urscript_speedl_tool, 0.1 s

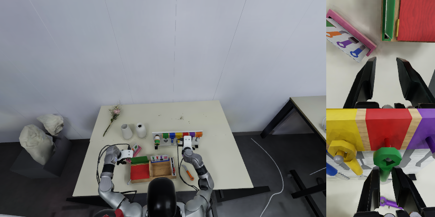R 126 927 484, 2 51 86, 100 0 -2, 14. L -282 961 363, 23 97 4, 11 1 -99, 30. Camera 1076, -2 76 65, 100 3 0

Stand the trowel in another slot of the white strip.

speedl(in_tool([0.001, 0.003, -0.003, 0.00, 0.00, 0.00]), a=5) # right
rq_move(255) # right
speedl(in_tool([0.000, 0.000, 0.000, 0.00, 0.00, 0.00]), a=5) # left
rq_move(162) # left
